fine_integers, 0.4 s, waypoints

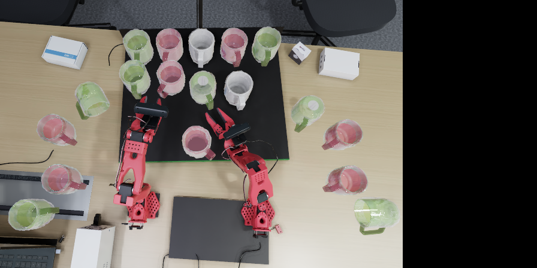R 301 -29 75, 88 46 -8, 46 -89 -1, 36. L 291 162 182, 84 -9 -53, -12 -99 -1, 35. Camera 2 0 919, 25 1 -97, 6 -100 0
30057,-2885,7477,-20308,-4845,-18776,3615,29053,16218,18151,26990,-1667,15034,3494

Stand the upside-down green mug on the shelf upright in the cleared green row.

33960,-1127,6524,-19986,-4740,-19151,3592,29057,16406,18289,26985,-1666,15041,3570
